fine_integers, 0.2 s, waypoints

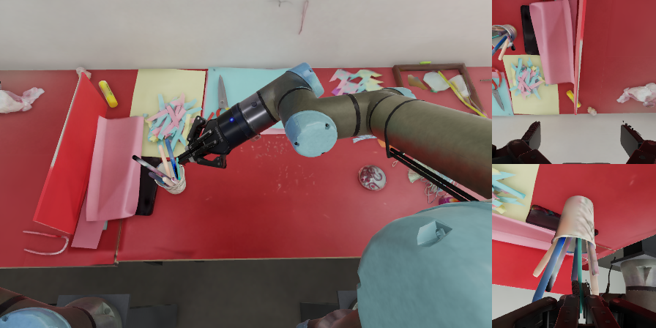R 349 106 156, -32 83 -45, -91 -41 -11, 5. L 372 380 406, 45 1 -89, 1 100 1, 87. Camera 70 -22 754, 41 -1 -91, -2 -100 1
34854,10563,15609,-19165,11479,10844,496,37199,37958,40633,211,26761,154,8727

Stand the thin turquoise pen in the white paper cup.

34808,10563,14149,-19184,11478,10881,24,37200,37960,40636,211,26761,155,8738
